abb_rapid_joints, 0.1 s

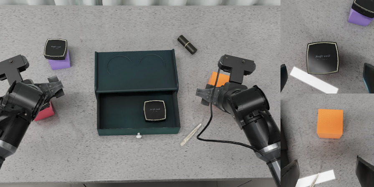R joints 19 76 -73 -16 66 35, 325 -247 143, 49 -13 -86, -25 -97 0, 73. L joints -20 81 -78 22 68 -53, 339 250 147, 48 23 -85, 42 -91 -1, 99. Camera -1 6 854, 43 -4 -90, -4 -100 3
T_ROB_R: MoveAbsJ [19.4,75.8,-73.1,-15.7,65.7,35.5], vmax, fine, tool0;
T_ROB_R: g_MoveTo 73.2;
T_ROB_L: MoveAbsJ [-20.4,81.2,-77.8,22.3,68.0,-53.4], vmax, fine, tool0;
T_ROB_L: g_MoveTo 99.2;

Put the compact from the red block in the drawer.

T_ROB_R: MoveAbsJ [19.4,75.8,-73.1,-15.7,65.7,35.4], vmax, fine, tool0;
T_ROB_L: MoveAbsJ [-16.8,84.5,-77.6,18.2,67.3,-51.2], vmax, fine, tool0;
